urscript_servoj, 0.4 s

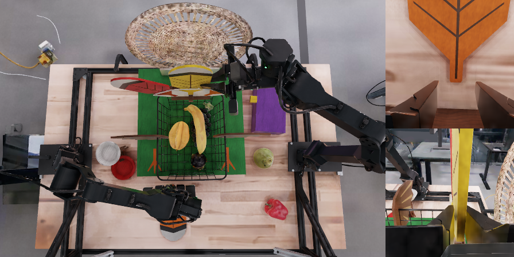R joints -39 86 75 -7 -38 -14, 199 -40 343, -1 97 -25, 100 2 4, 6. L joints -18 122 94 -62 0 70, -123 74 57, 0 1 -100, -4 100 1, 32. Camera -2 -3 920, 13 -1 -99, 0 -100 1
servoj([-0.6763, 1.5065, 1.3134, -0.1217, -0.6556, -0.2454]) # right
rq_move(237) # right
servoj([-0.3077, 2.1236, 1.6478, -1.0890, 0.0006, 1.2213]) # left
rq_move(154) # left

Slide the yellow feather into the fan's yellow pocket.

servoj([-0.6781, 1.5078, 1.2800, -0.0843, -0.6575, -0.2467]) # right
rq_move(255) # right
rq_move(152) # left
